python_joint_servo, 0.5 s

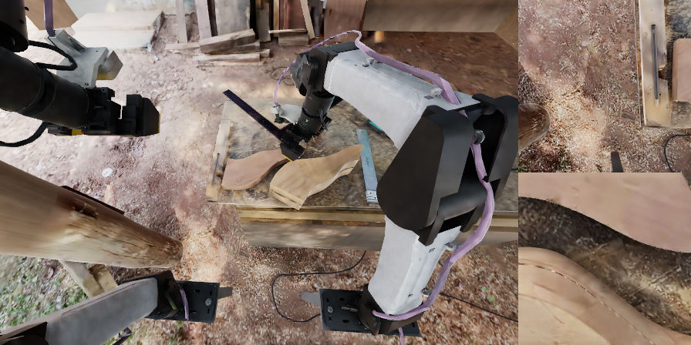R joints 19 119 109 -75 -2 -34, 394 -85 124, 6 6 -100, 80 -60 1, 93. L joints 13 76 98 -83 7 10, 274 270 309, 48 -1 -88, 1 -100 2, 94. Camera 40 9 545, 52 5 -85, 5 -100 -3
right.servo_j([0.338, 2.082, 1.904, -1.311, -0.041, -0.588])
right.gripper.move(0.093)
left.servo_j([0.224, 1.333, 1.711, -1.453, 0.121, 0.179])
left.gripper.move(0.094)

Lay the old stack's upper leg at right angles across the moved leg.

right.servo_j([0.271, 2.025, 1.922, -1.441, -0.079, -1.163])
right.gripper.move(0.094)
